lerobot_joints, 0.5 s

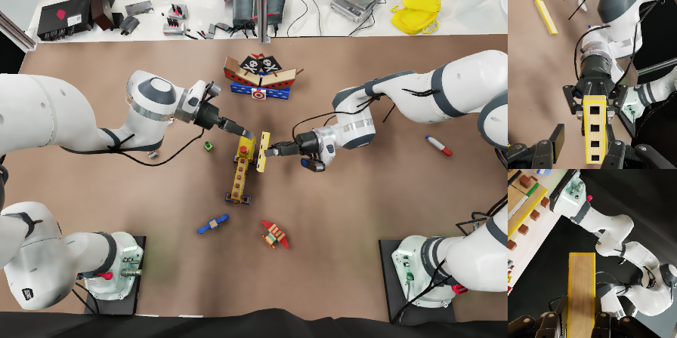R joints 9 36 25 -127 99 99 70, 314 -8 203, -29 94 16, -49 -29 82, 31. L joints -55 8 20 -133 -88 122 69, 359 53 239, -22 -86 -46, -51 -30 80, 49. Camera 10 0 946, 31 4 -95, 1 -100 -4
{"right_j1.pos": 8.6, "right_j2.pos": 36.5, "right_j3.pos": 25.1, "right_j4.pos": -127.4, "right_j5.pos": 99.3, "right_j6.pos": 98.5, "right_j7.pos": 70.4, "right_grip.pos": 35, "left_j1.pos": -55.5, "left_j2.pos": 8.4, "left_j3.pos": 20.0, "left_j4.pos": -132.5, "left_j5.pos": -88.0, "left_j6.pos": 122.2, "left_j7.pos": 68.6, "left_grip.pos": 56}

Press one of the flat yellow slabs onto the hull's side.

{"right_j1.pos": 8.5, "right_j2.pos": 36.9, "right_j3.pos": 25.0, "right_j4.pos": -127.1, "right_j5.pos": 99.0, "right_j6.pos": 98.4, "right_j7.pos": 70.3, "right_grip.pos": 0, "left_j1.pos": -54.0, "left_j2.pos": 3.9, "left_j3.pos": 21.3, "left_j4.pos": -135.4, "left_j5.pos": -84.8, "left_j6.pos": 121.0, "left_j7.pos": 67.1, "left_grip.pos": 56}
